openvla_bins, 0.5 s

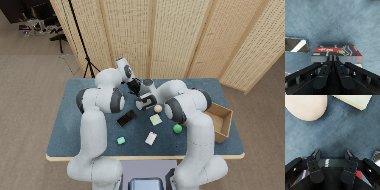R 19 90 1355, -5 53 84, -64 63 -43, 60. L -36 -2 1307, 38 75 53, 64 -63 43, 1. Camera 1189, 2 -56 -83

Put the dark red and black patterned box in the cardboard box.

137 133 123 128 129 128 180 132 130 125 128 128 128 1
